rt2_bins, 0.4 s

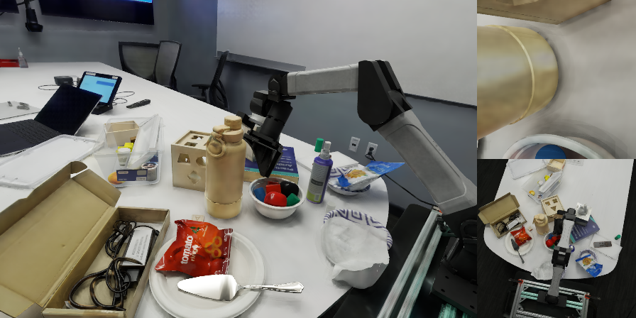R 445 67 94, 2 52 -85, 23 -83 -50, 35. Camera 74 569 429, 62 -65 -44, -70 -71 7

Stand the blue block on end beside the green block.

0 128 133 123 127 126 128 135
